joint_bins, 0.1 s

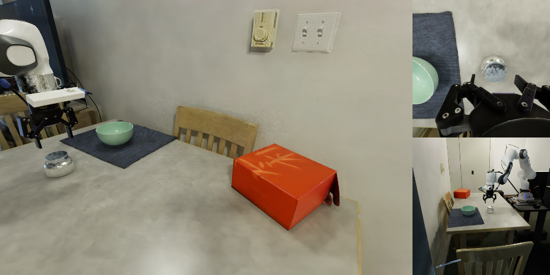R joints 27 29 1 -112 -2 140 -64, 546 287 109, -1 -3 -100, -100 -3 1, 87. Camera 313 -445 414, 77 49 -41, 55 -83 3

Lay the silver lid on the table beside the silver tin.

128 127 128 127 128 128 128 255
